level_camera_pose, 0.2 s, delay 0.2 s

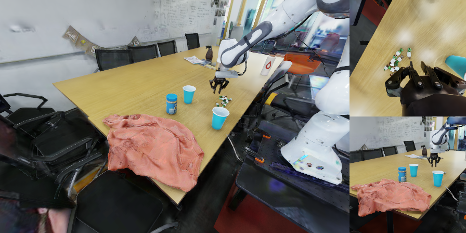R 330 457 896, 4 100 -2, -100 4 -1, 34. Camera 565, 2 61 79, 100 -4 0
R583614474504600498400504499034

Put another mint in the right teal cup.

R588617472501600500400501496034
